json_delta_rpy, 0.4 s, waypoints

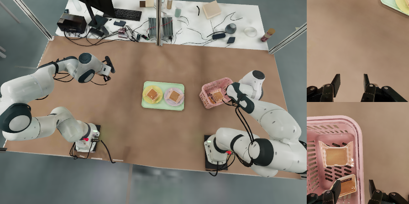R 335 -571 200, 0 0 -100, -91 -41 0, 56. L 423 381 243, 25 -5 -97, -84 -51 -19, 46. Camera -146 -16 1266, 35 2 -94, 8 -100 1

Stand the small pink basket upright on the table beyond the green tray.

{"right": {"position": {"x": -7.6, "y": -8.7, "z": -8.4}, "rotation": {"roll": 0.3, "pitch": -0.2, "yaw": 1.1}}, "left": {"position": {"x": -0.7, "y": 0.8, "z": 0.1}, "rotation": {"roll": 0.0, "pitch": -0.6, "yaw": -0.4}}}
